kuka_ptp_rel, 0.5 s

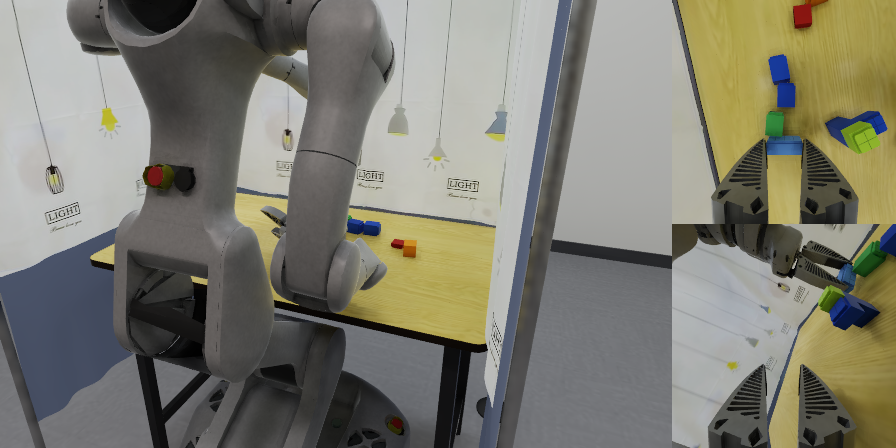R joints -101 2 -4 -104 38 -37 45, 355 120 92, 53 85 1, 33 -20 -92, 60. L joints -19 6 121 -52 -34 30 -61, 589 58 45, 0 0 -100, -99 15 0, 65. Camera -604 -440 529, 86 35 -38, 37 -93 0

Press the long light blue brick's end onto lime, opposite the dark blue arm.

R: GRIP(60.3)
L: PTP_REL {A1 2.30, A2 20.04, A3 -8.73, A4 -4.94, A5 -9.31, A6 -14.62, A7 4.03}
L: GRIP(24.9)
